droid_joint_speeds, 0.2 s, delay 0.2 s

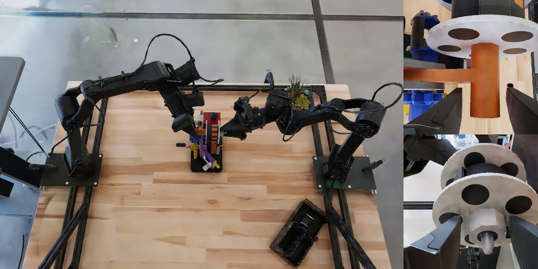R joints -30 98 35 64 -53 89, 81 -49 201, -38 93 0, 1 0 -100, 33. L joints 28 108 94 -60 47 11, 79 43 198, -56 -50 -66, -77 1 64, 29. Camera -300 14 1030, 41 1 -91, 1 -100 0

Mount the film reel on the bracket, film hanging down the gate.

[-0.15, -0.11, -0.15, 0.01, -0.11, 0.00, 0.58, 0.11, 0.00, 0.15, -0.28, 0.02, 0.15, 0.63]
